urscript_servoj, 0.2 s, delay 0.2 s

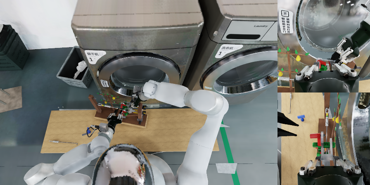R joints 59 71 -111 90 93 -21 -27, 512 29 427, 8 47 -88, 98 -18 -1, 30. L joints 45 -37 13 -141 -78 20 -59, 449 89 502, 86 -27 -44, -21 -96 19, 25. Camera 41 -41 1491, 47 1 -88, -3 -100 -2
servoj([1.0353, 1.2358, -1.9361, 1.5681, 1.6270, -0.3596, -0.4739]) # right
rq_move(176) # right
servoj([0.7905, -0.6417, 0.2297, -2.4653, -1.3585, 0.3427, -1.0299]) # left
rq_move(190) # left

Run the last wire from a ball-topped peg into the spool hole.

servoj([1.0304, 1.2456, -1.9298, 1.5597, 1.6324, -0.3637, -0.4709]) # right
rq_move(255) # right
rq_move(187) # left
